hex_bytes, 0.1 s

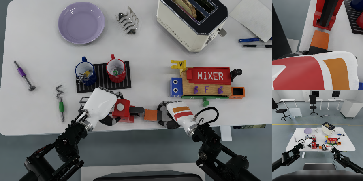R 88 1052 185, -77 64 2, -12 -18 98, 41, tips -51 102 197, -57 162 213, -55 106 159, -75 108 152, -96 111 146. L -56 940 192, 72 69 0, 17 -17 97, 61, tips 33 97 189, 36 188 197, 42 129 142, 58 138 132, 77 146 123. Camera 1075, 0 97 26, 100 0 0

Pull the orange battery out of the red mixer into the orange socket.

800800800800800800C718008008008008008008008008008008008008008008008207EF80C80680C7ED3D37F87C17FA7F68287FB800800800800800800800800800
